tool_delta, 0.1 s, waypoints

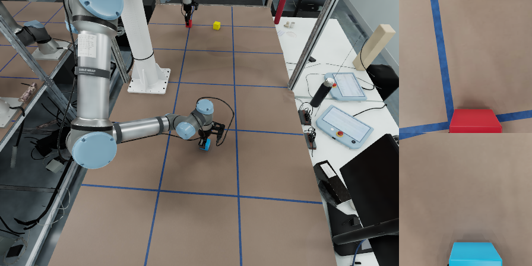R 22 980 604, 0 100 0, -31 0 -95, 51. L -110 979 1918, 0 100 0, -21 0 -98, 51. Camera 1012, -1 82 57, 100 1 0

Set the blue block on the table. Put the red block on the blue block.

R500502500500500500460 L502502500499501500460
